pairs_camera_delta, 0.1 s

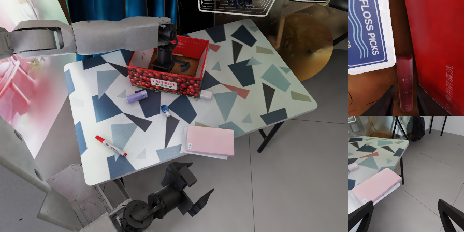R 70 172 704, 75 -30 59, 60 70 -39, 89. L -45 -153 1067, -8 75 66, -37 59 -72, 29. Camera 869, 0 -52 -86

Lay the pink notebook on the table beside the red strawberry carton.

R: position x=+0 y=-1 z=+2 rotation rx=-0.3 ry=+0.2 rz=-0.4 grip=-1 | L: position x=-1 y=-2 z=+0 rotation rx=+0.3 ry=-0.2 rz=-0.1 grip=-1
